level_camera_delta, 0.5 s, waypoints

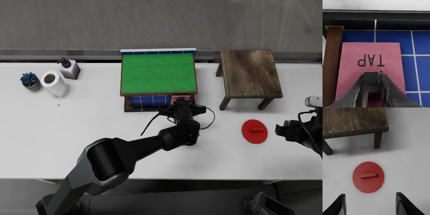R 359 567 206, 9 80 59, 99 0 -15, 44. L 70 761 366, -2 67 74, -100 0 -3, 12. Camera 849, 0 91 42, 100 0 0

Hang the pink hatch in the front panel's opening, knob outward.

R500500500500500500501 L500509505499499500488
